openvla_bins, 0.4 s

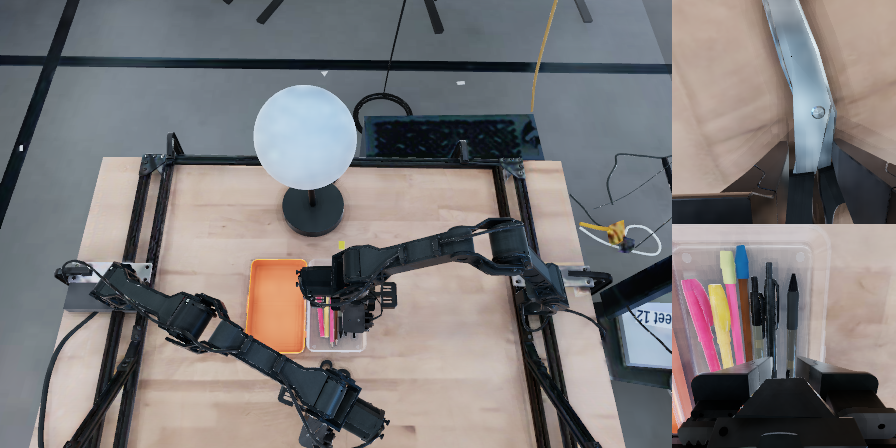R 34 177 1042, -2 42 91, 100 1 1, 20. L -20 374 971, -1 41 91, -95 -30 13, 23. Camera 1051, 1 -42 -91

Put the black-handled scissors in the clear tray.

137 112 106 128 127 128 114 128 125 122 128 128 128 0
